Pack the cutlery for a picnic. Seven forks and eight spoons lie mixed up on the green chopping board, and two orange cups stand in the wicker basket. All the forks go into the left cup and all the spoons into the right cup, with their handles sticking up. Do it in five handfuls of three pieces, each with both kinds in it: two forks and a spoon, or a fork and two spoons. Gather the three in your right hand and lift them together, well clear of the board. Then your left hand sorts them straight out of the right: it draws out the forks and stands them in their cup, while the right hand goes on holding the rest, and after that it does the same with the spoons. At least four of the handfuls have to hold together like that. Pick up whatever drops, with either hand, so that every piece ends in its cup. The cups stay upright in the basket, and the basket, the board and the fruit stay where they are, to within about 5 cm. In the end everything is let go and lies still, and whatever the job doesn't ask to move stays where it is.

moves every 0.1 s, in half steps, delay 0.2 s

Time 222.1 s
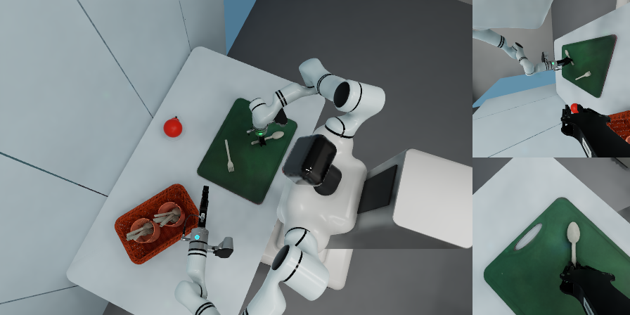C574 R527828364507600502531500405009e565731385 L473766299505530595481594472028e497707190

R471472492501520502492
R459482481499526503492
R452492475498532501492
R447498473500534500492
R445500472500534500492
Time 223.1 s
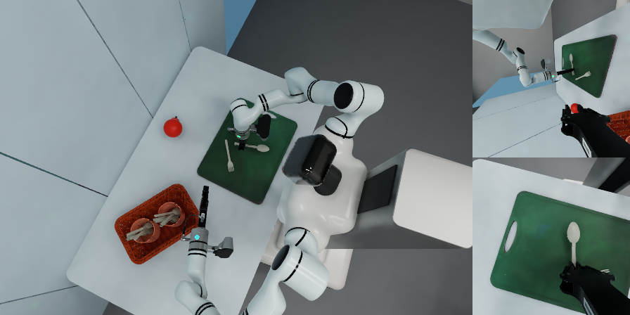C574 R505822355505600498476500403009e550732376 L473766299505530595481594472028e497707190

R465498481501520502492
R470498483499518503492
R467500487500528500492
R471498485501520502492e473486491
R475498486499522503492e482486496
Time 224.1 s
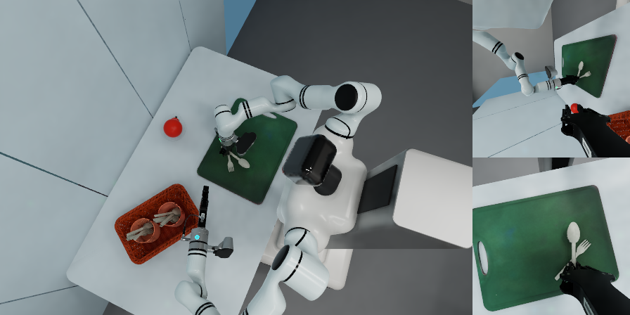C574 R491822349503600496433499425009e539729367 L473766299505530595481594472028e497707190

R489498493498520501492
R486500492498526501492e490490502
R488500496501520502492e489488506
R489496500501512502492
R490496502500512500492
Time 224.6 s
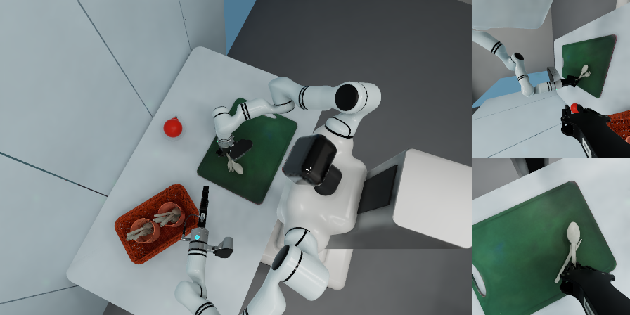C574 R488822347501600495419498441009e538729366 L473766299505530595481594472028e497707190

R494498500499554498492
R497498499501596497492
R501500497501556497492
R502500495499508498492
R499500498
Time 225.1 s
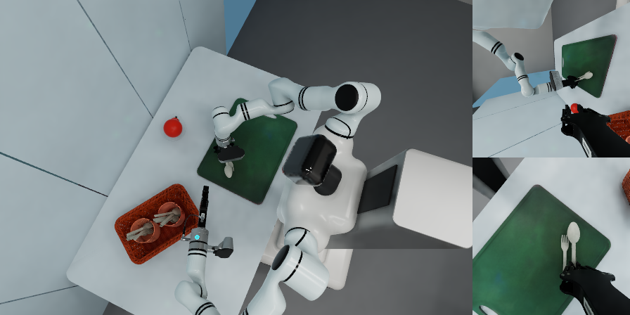C574 R487822347501600495401500483009e537729365 L473766299505530595481594472028e497707190

hold
hold
hold
hold
R503502501
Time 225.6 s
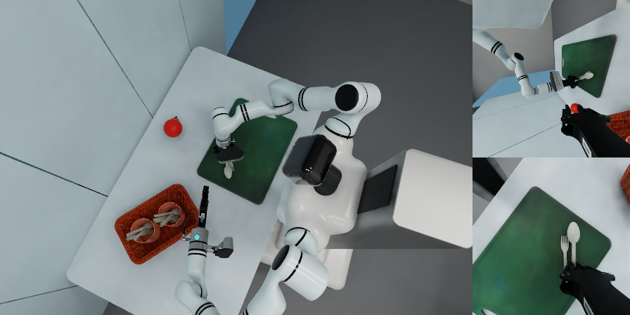C574 R487822347501600495401500483009e538729365 L473766299505530595481594472028e497707190

R510506503
R517514506498498501492
R518518508
R514514510
R508514505e500494513
R506514504e498492511
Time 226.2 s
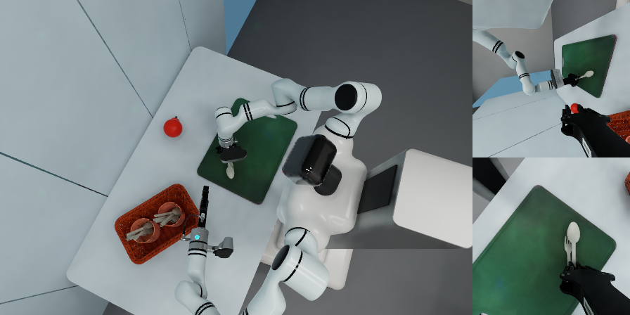C574 R490824347501600494402500482009e540730366 L473766299505530595481594472028e497707190

R501510508
R500508506
R503508501
R502506499499500498514
R501502502499500498508
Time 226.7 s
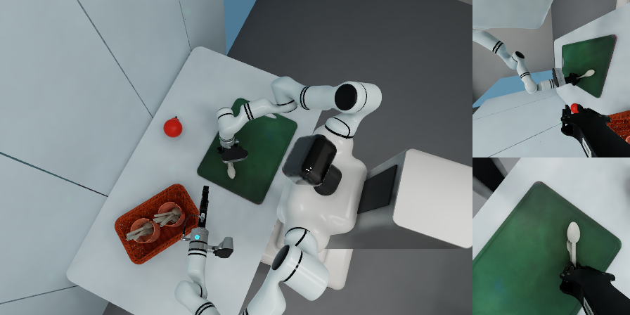C574 R491827348501600494402499483009e540730367 L473766299505530595481594472028e497707190

R501500502500500500505
hold
hold
hold
R503504501
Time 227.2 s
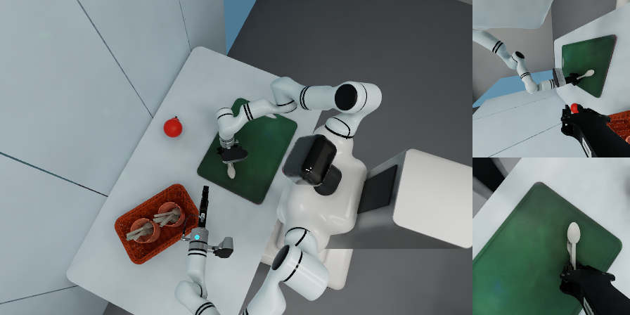C574 R491827348501600493402500482017e540730367 L473766299505530595481594472028e497707190

R502506499
R501508497502500499500
R500508496
R500504494503500501483e495494504
R499500496501500502483e496494508
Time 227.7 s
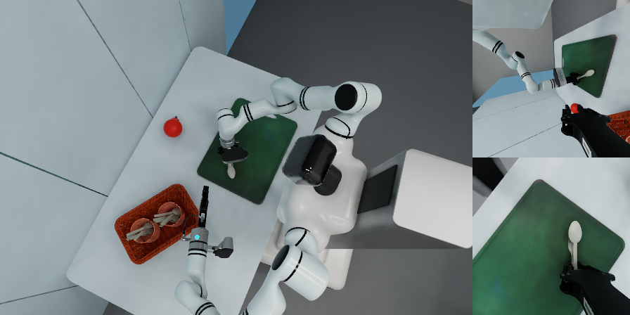C574 R491828348501600494402500482017e540730367 L473766299505530595481594472028e497707190

R496496500498498501492
R498498501500500500492
R497500499500500500492
hold
hold
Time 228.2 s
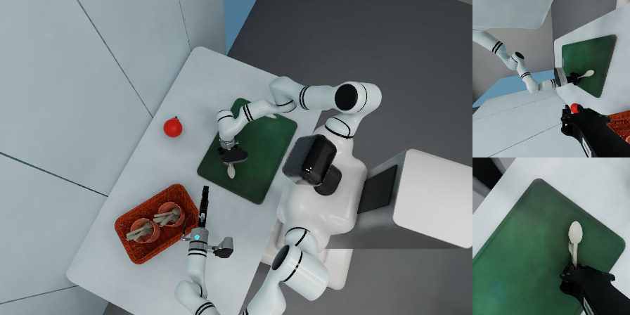C574 R491829348501600495402500482009e539729367 L473766299505530595481594472028e497707190

hold
hold
R500490500
R500482500
R500460500501496502492
R502442499501492502492
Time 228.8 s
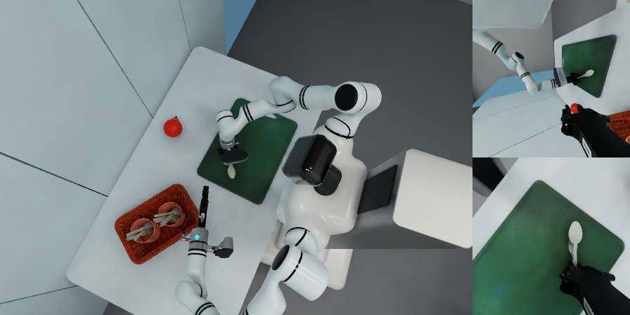C574 R491827347501600495402500482009e539728368 L473766299505530595481594472028e497707190

R499432498503484501492
R499430496502480499492
R495440493501482502492
R495440493501480502492
R499432492503476501492
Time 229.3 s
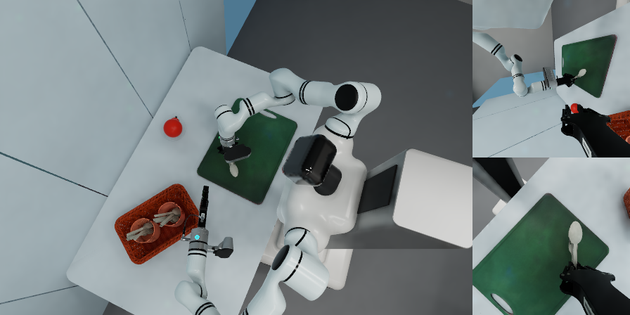C574 R491811345501600496405500469009e538724373 L473766299505530595481594472028e497707190

R496434491503476503492
R496434491501476504492
R496430491501474502492
R497434493503476501492e476460509
R496434491503476501492
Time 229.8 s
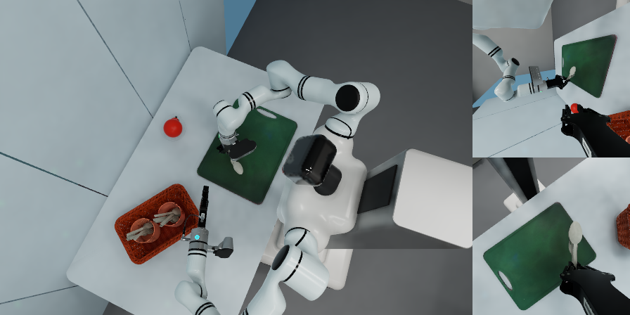C574 R492795342501600497414500448009e534718375 L473766299505530595481594472028e497707190

R496428491503474503492
R495432491501476504492
R497434493503474501492
R499430492503474501492
R496444491501480504492
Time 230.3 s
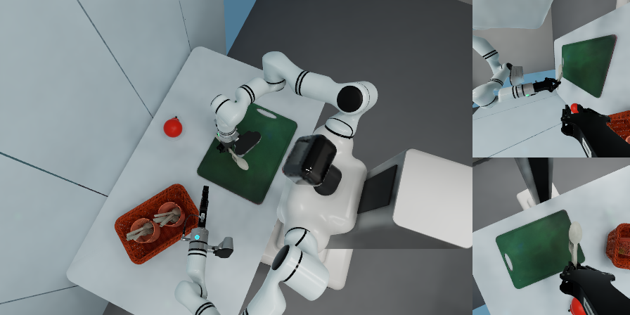C574 R492778339501600499428500430009e528708376 L473766299505530595481594472028e497708190

R496460495501486504492 L502500510504500499500
R499466496503488501492 L503500518507500495500
R497478499500446500492 L506498534514500491500
R497492499500404500492 L511500547519500489500
R498498505501404502492 L515500556520502486500
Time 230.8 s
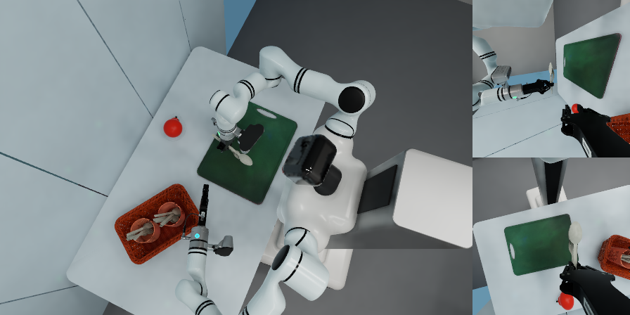C574 R492768337500600499452500412009e525701376 L473766302505525597485596476028e497712193

R498498501501416502492e499476509 L513498553518502487500
R499498503500440500492e498480507 L511494541515502490500
R496496501500448500492 L510496533512500491500
R497498503500452500492 L506498528511500494500
R498498501500458500492 L507500523511500494500
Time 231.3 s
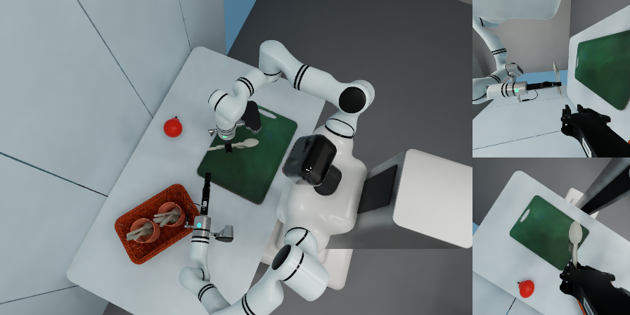C574 R492768338501600500525500403009e525697377 L475766313507510599494599490028e497723202

R498498501501466502492 L506498521509500495500
R498498501501474502492 L504496518507502497500
R498498501500480500492 L500496513
R500500500500464500492 L500496513504500499500
R499500503500446500492 L500498513505500496500
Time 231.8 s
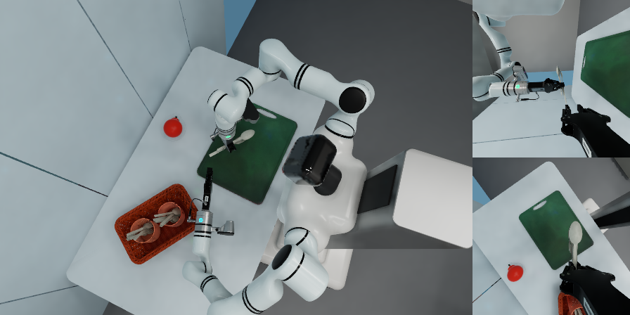C574 R492768338500600500553500415009e524696377 L477767317508504600498600496028e497728207

R499498503500442500492 L503498514505500496500
R498498501500454500492 L502496512
R498498501500482500492 L500498506
hold
hold
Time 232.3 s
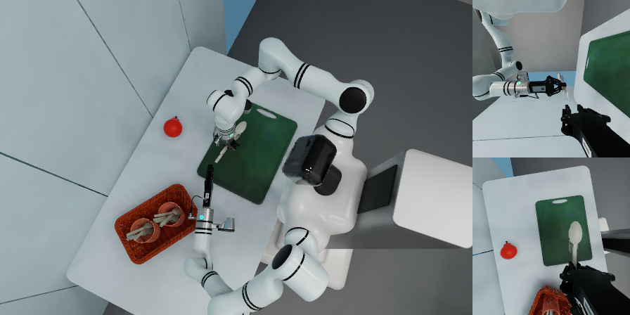C574 R492768338500600500583500444009e524695377 L477767319508501600500600499028e497729210

hold
L505496507
L509498512
L513498518
L517500522
L517500517
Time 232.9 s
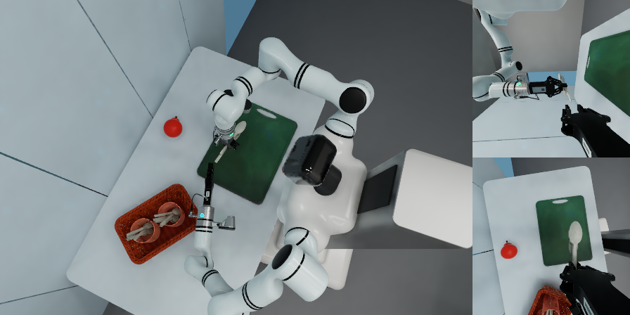C574 R492767338500600500582500443009e524695377 L478766322508501600500600499028e498730210

L513504512501500497500
L511504511
L511504511
L510502509
L510502509
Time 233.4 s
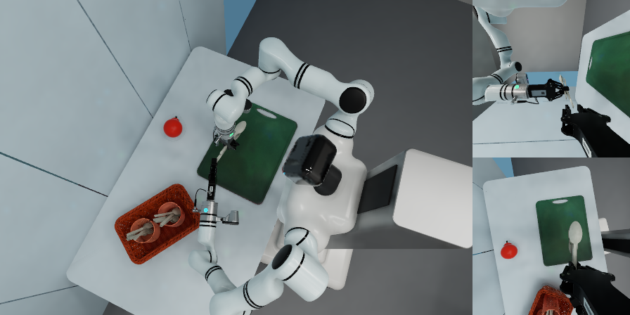C574 R492767338500600500582500443009e524695377 L481766326508500600501600500028e498731211

L509502507
L510502509
L508502505
L505502502498500501473
L502502499498500501473
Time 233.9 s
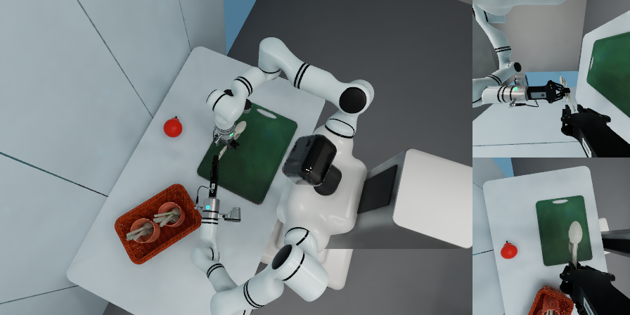C574 R492767338500600500582500443009e524695377 L482766328508500600501600500028e499732212

L501504497500500500485
L501504497
hold
hold
hold
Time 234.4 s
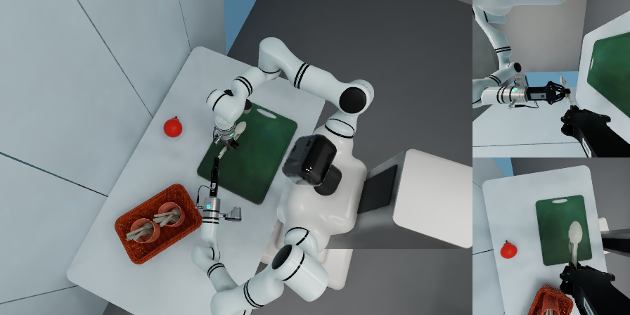C574 R492767338500600500582500443009e524695377 L482765328508499600501600500002e499732212

hold
hold
hold
R501502502500500500506
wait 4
R500500500500498500507
L503502501
L503508501
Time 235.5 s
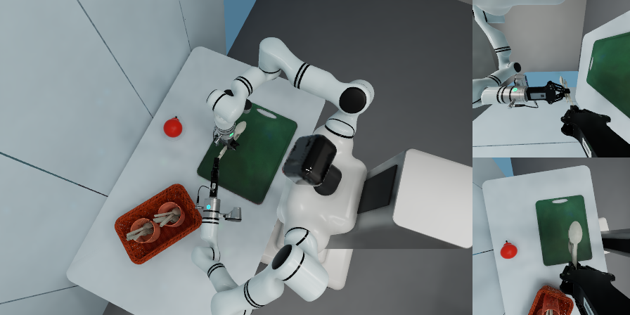C574 R492768338500600500583500444009e524695377 L482766328507500600501600500002e499732212

L503512503
L503520503
L501526504
R499498496 L495522493496502506500
R500498496 L486506486495502508500
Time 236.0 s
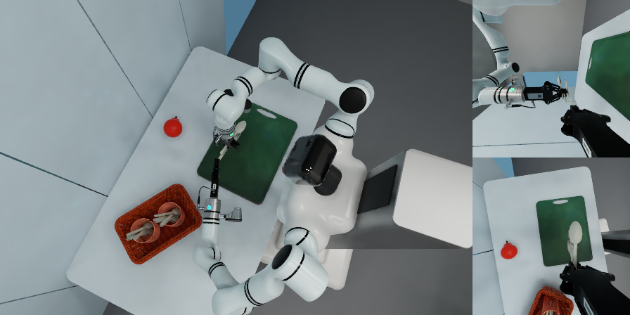C574 R492768339500600501583500444009e524695377 L483771327507501600501600499002e499732213

R500500496500500500490 L473504467488502513500
L467498457485502518500
R501500497500500500492 L461492453484502521500
R502500499500500500492 L459488453482502522500
R502500499500500500492 L453474456479502525500
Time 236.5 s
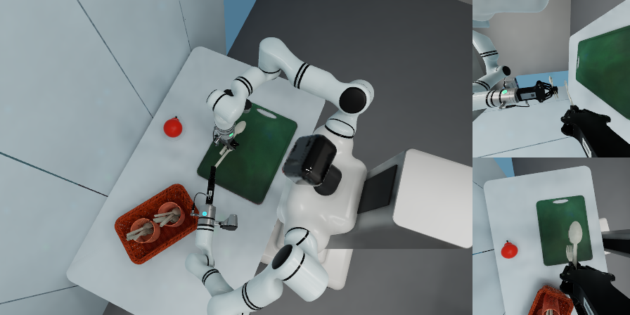C574 R491767338500600500583500444009e524694377 L477773319509513599488599488002e496726207

L452462456476502528500
L450456459477504530500
L450456459475504531500
L468468478485502518500
L468466478485502518500
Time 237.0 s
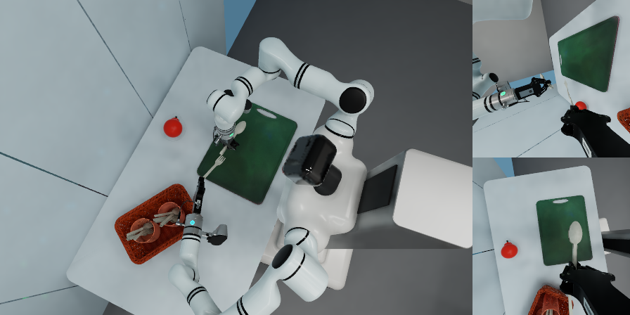C574 R492767338500600500583500444009e524694377 L467765308506535593465588469002e490707197

L463460471479504525500
L469468480486502520500
L469472480487502518500
L465466470482504522500
L452468464481504524500
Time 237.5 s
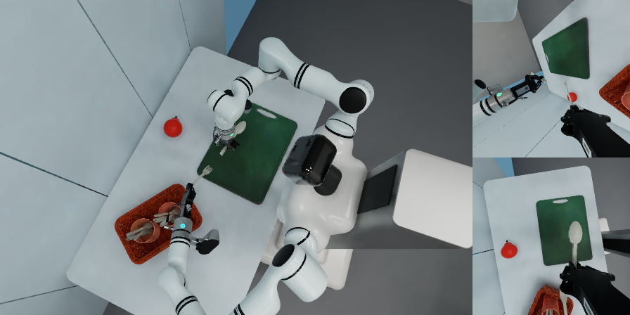C574 R492767338500600500583500444009e524695377 L459759301501548587451577458002e487690194

L454480464484502521500
L454488464485502518500
L454492464487502516500
L457492465489502515500
L457494465489504515500
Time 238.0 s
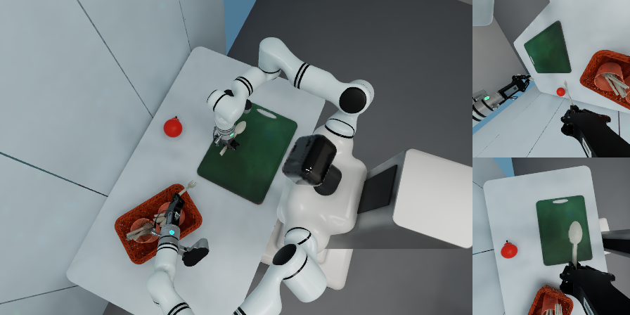C574 R492767338500600500583500444009e524695377 L447756290493561579438559449002e487678193

L457494465489504515500
L458492467489502515500
L458492467489502515500
L457492465489502515500
L458494467489502515500
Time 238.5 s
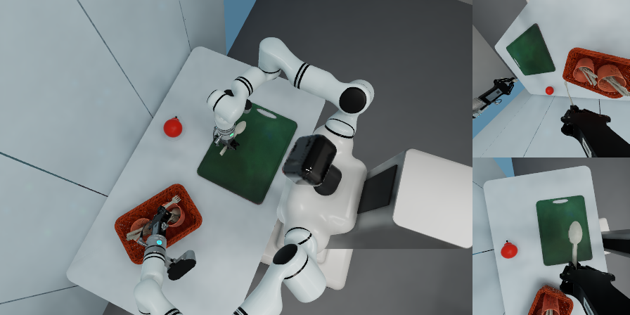C574 R492767338500600500583500444009e524695377 L436755280485568572430543444002e487674194

L458494467489504515500
L456492467488504513500
L456494467488502513500
L459492471490502514500
L465494475492502512500
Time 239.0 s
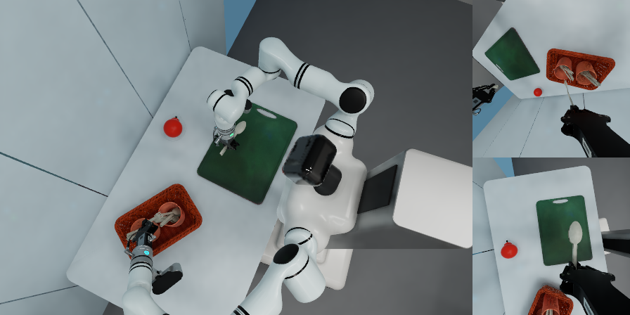C574 R492767338500600500583500444009e524695377 L424755269477574563424527441002e487672195

L474494482495502508500
L481492490496502508500
L484494491496502506500e496490508
L482494492496502506500
L482490498498500507500
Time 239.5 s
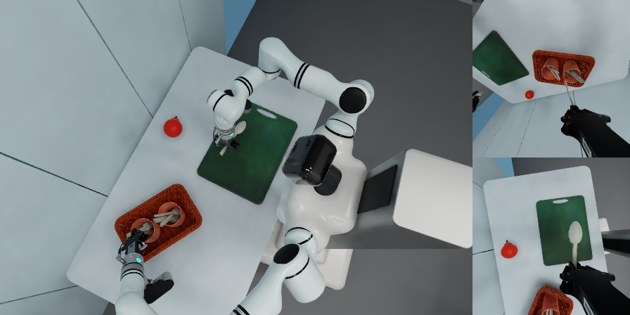C574 R492767338500600500583500444009e524695377 L417756262472577558421516441002e486671196

L489492500
L494496500
L494496500499500503500
L494496502
L492494501499502503500
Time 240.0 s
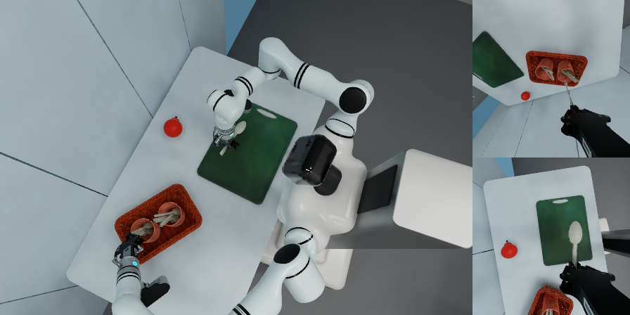C574 R492767338500600500583500444009e524695377 L414755260469577556421512440002e486670197

L492494501
L498496507
L501496508
L502496510
L502496510
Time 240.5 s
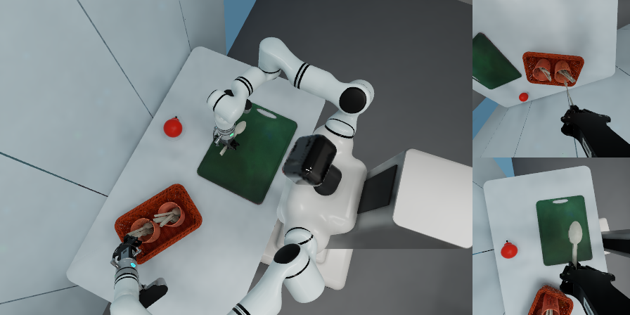C574 R492767338500600500583500444009e524695377 L413755258468577555421510440002e486670197

L502494510
L502494510
L501496508
L500498504
L499498503
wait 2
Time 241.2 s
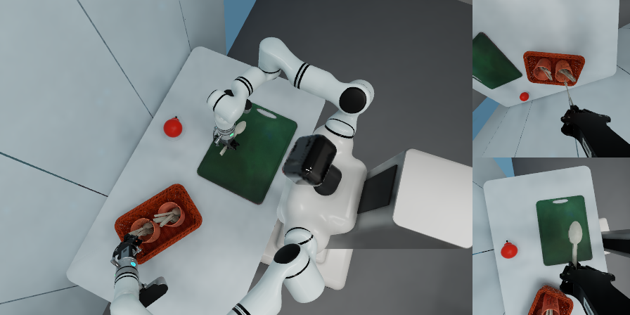C574 R492767338500600500583500444009e524695377 L413755259469577556420511441002e485671197

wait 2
L499510503
L497522503
L496542506
L498556505
L502562506
L500562506
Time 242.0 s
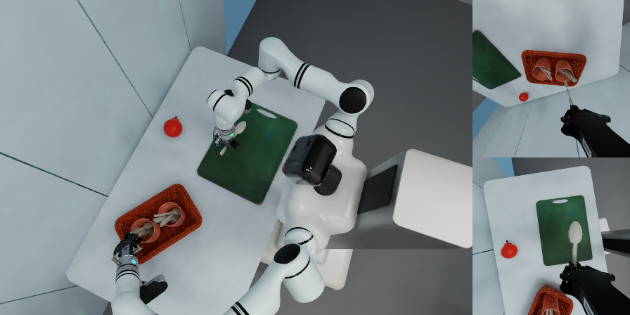C574 R492767338500600500583500444009e524695377 L412761261468576556420511441002e484675198

L500562506
L503562507
L503562507
L504558505
L503540503
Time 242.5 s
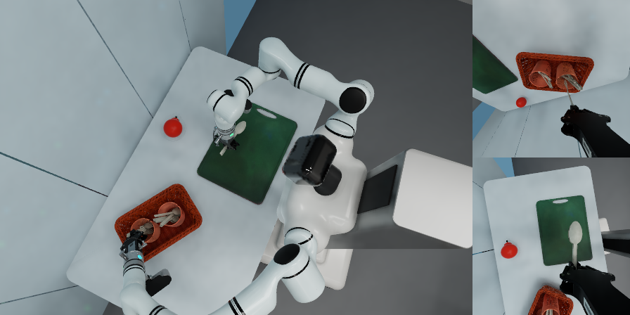C574 R492767338500600500583500444009e524695377 L411776264468576556420510441002e481685200

L503532501
L500530500
L503530501
L502526499
L502522499
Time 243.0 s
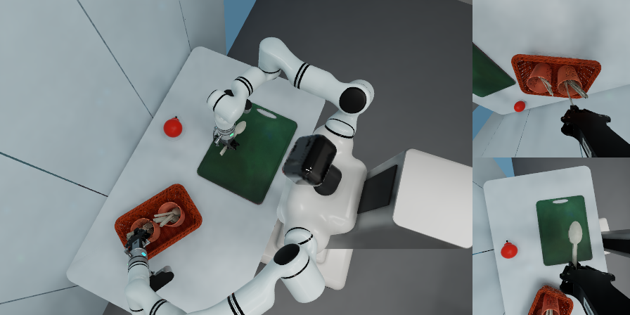C574 R492767338500600500583500444009e524695377 L411784266469577556420511441002e480691203

L501512497
L501510497
L499512496
L501516497
L502514499
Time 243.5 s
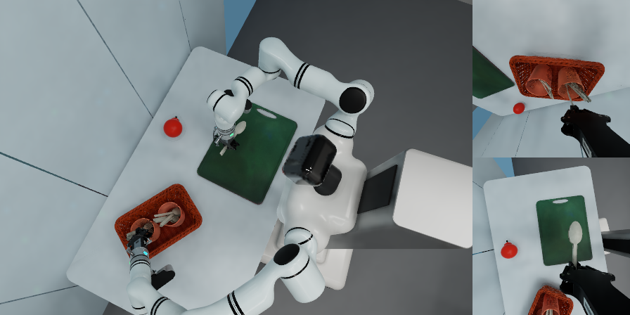C574 R492767338500600500583500444009e524695377 L411787266469577556420511441002e480694204

L501514497
L499510496498500501517
L500506496498500501517
L500502496500500500512
L503502497
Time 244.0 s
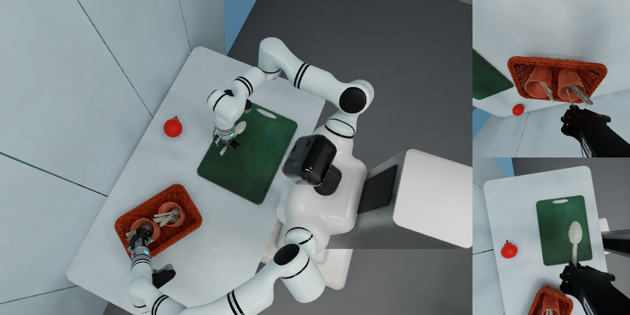C574 R492767338500600500583500444009e524695377 L411789266468577556420510441015e479696204

L501504497
L501504497
L501502497
hold
hold
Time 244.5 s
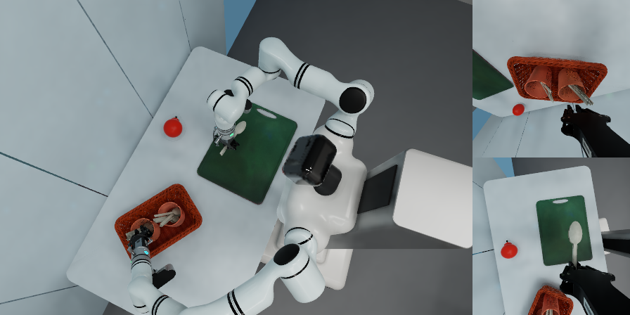C574 R492767338500600500583500444009e524695377 L412789266469577556420511441017e480695204

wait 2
L502488495500500500512
L505476490500500500512
L508458486498500501507
L514444486
L519448499
L524458512
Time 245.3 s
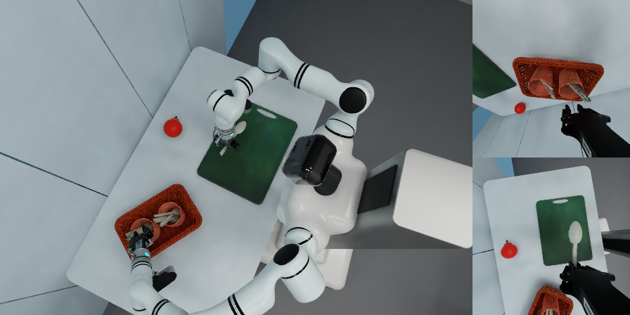C574 R492767338500600500583500444009e524695377 L414782265469577556420511441028e481690201

L531468527502500499500
L530468534506500498500
L537478537511500489500
L541484540516498481500
L543488541521498477500
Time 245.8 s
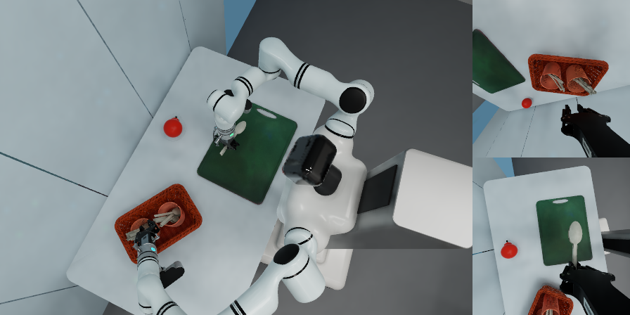C574 R492767338500600500583500444009e524695377 L423774271472576559421517441028e483681198

L545492541522498474500
L547494540522496474500
L546492543522496474500
L545494541522496474500
L545492541522498474500
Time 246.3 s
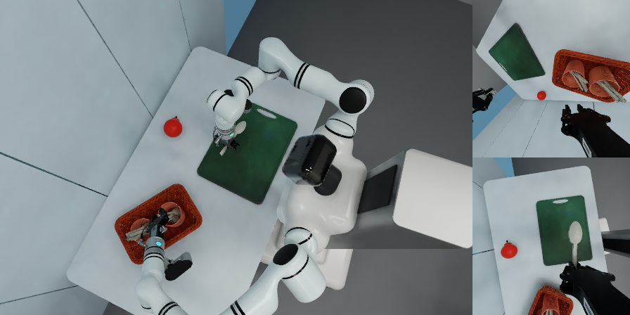C574 R492767338500600500583500444009e524695377 L434771281486568572430545444028e484686197

L548492542522498474500
L546490543522496474500
L546492543522496474500
L545492541522498474500
L545490541524498474500
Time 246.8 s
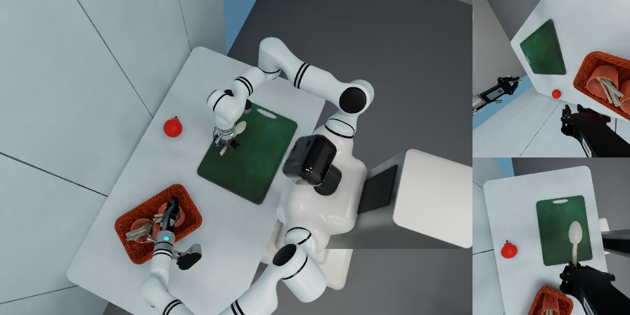C574 R492767338500600500583500444009e524695377 L446769292498554584444569454028e485695197

L544488543524496474500
L546490543522496474500
L545490541522498474500
L545490541524498474500
L546488543524496474500
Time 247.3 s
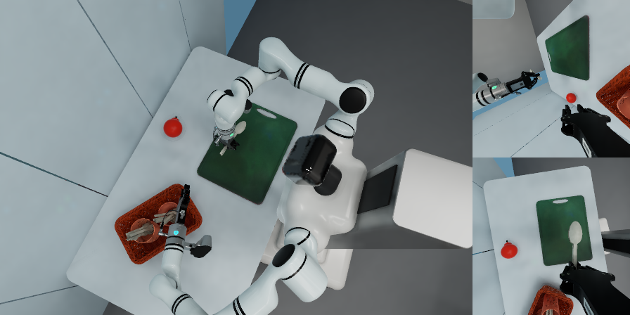C574 R492767338500600500583500444009e524695377 L458767302506536593464588469028e487706199

L546488543522496474500
L543488541522496474500
L543488541524496474500
L545490541524496474500
L543490541521498477500
